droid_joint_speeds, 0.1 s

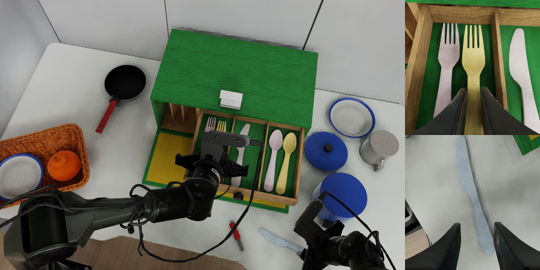R joints -7 76 -23 23 37 -86, 183 -273 69, 12 23 -96, 87 -50 -1, 34. L joints -60 108 -76 58 50 -95, 344 -16 185, 72 -4 -69, -1 -100 6, 13. Camera 12 -48 990, 42 8 -91, 20 -98 0

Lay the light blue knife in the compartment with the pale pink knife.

[0.00, 0.00, 0.00, 0.00, 0.00, 0.00, 0.66, 0.00, 0.01, -0.01, -0.01, 0.00, 0.00, 1.00]
